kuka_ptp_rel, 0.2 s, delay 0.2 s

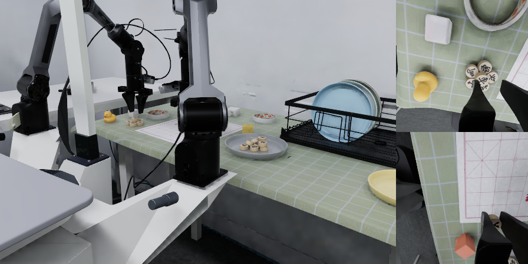R joints 41 118 -78 -1 52 -40, 304 -50 67, 0 1 -100, 98 -18 0, 23. L joints -9 112 -67 -2 47 -18, 347 227 58, 0 -1 -100, 9 -100 1, 35. Camera -567 -676 372, 79 54 -30, 57 -82 0

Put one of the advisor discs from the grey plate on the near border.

R: PTP_REL {A1 2.47, A2 2.44, A3 -2.62, A4 -0.06, A5 0.23, A6 3.13}
R: GRIP(16.3)
L: PTP_REL {A1 0.20, A2 0.22, A3 0.67, A4 -0.01, A5 -0.91, A6 0.21}
L: GRIP(34.0)
